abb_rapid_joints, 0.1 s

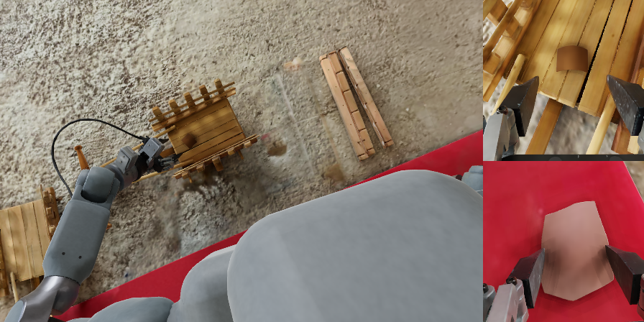R joints -85 22 -21 68 6 36 -18, 56 -408 16, 9 55 -83, 98 -18 -1, 57. L joints 55 -42 11 -78 -20 7 36, 415 180 92, 33 -62 -71, -87 -50 3, 62. Camera 108 58 1191, 18 -6 -98, -31 -95 0
T_ROB_R: MoveAbsJ [-84.7,21.9,-20.9,67.6,6.4,36.1,-18.0], vmax, fine, tool0;
T_ROB_R: g_MoveTo 56.7;
T_ROB_L: MoveAbsJ [54.6,-42.3,11.2,-78.3,-20.3,7.0,35.7], vmax, fine, tool0;
T_ROB_L: g_MoveTo 62.2;

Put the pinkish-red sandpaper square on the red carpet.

T_ROB_R: MoveAbsJ [-85.5,22.2,-19.5,67.5,6.3,36.1,-18.3], vmax, fine, tool0;
T_ROB_R: g_MoveTo 52.0;
T_ROB_L: MoveAbsJ [54.7,-42.4,11.3,-78.2,-20.1,6.9,35.4], vmax, fine, tool0;
T_ROB_L: g_MoveTo 61.5;
